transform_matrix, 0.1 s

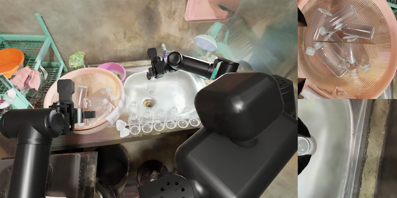R 632 -243 41, 44 -16 -88, -34 -94 0, 28. L 491 263 274, 46 -32 -83, -58 -82 -1, 80. Camera -4 316 972, 45 -38 -81, -63 -78 2
right matrix: 0.831 -0.336 0.444 0.632 -0.295 -0.942 -0.160 -0.243 0.472 0.002 -0.882 0.041; gripper: 0.028
left matrix: 0.678 -0.576 0.456 0.491 -0.482 -0.817 -0.316 0.263 0.555 -0.006 -0.832 0.274; gripper: 0.080

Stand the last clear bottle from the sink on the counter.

right matrix: 0.842 -0.296 0.451 0.615 -0.260 -0.955 -0.142 -0.247 0.472 0.002 -0.881 0.076; gripper: 0.021
left matrix: 0.678 -0.576 0.456 0.491 -0.482 -0.817 -0.316 0.263 0.554 -0.005 -0.832 0.274
